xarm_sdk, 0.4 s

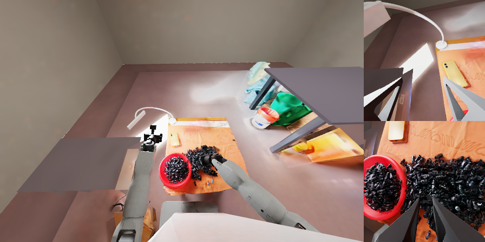R 446 -96 106, 33 31 -89, 32 -92 -20, 28. L 607 289 224, 81 9 -58, 1 -99 -15, 89. Base. Camera 160 60 938, 64 1 -77, 0 -100 0
right.set_servo_cartesian([445.7, -96.2, 105.5, -167.2, -24.2, 14.0])
right.set_gripper_position(263)
left.set_servo_cartesian([606.6, 289.2, 224.3, -165.5, -53.0, -11.3])
left.set_gripper_position(844)
base.move(0.0, 0.0, 0.0)

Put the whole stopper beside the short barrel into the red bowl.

right.set_servo_cartesian([417.6, -44.8, 103.9, -167.4, -24.7, 19.9])
right.set_gripper_position(0)
left.set_gripper_position(843)
